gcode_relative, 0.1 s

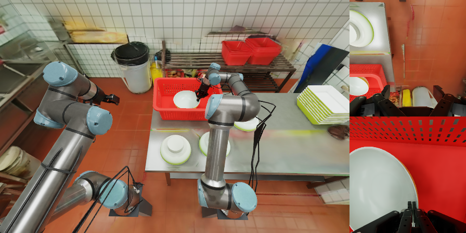R 744 -169 105, -15 29 -95, 16 -94 -31, 4. L 374 365 430, 47 1 -88, -1 100 1, 88. Camera -112 10 932, 63 2 -78, 2 -100 -1

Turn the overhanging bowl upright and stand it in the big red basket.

T1 G91 G1 X0.0 Y0.0 Z-0.5 A0.0 B0.0 C0.0 S0.0
